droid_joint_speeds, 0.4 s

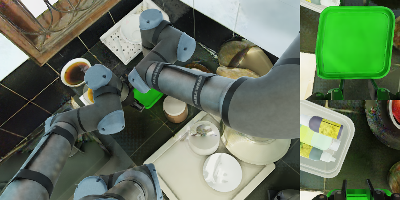R joints -38 -121 -89 -60 102 88, 464 168 90, -16 12 -98, -58 -81 -1, 32. L joints -72 -75 -144 -46 83 51, 354 240 87, 13 -10 -99, -57 -82 1, 40. Camera 11 -17 887, 41 22 -89, 8 -97 -21

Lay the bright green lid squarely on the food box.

[-0.20, -0.21, 0.33, -0.09, -0.01, 0.19, 0.64, -0.09, -0.54, 0.51, -0.02, -0.04, 0.32, 0.55]
